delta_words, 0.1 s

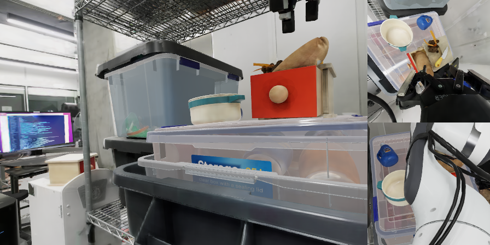R 244 -176 403, 24 86 44, 82 -43 38, 74. Camera 269, 0 2 100, 100 5 0

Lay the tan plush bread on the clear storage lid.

R left 20 down 6 near 18 tipnear 7 ccw 5 tipright 7 open 3
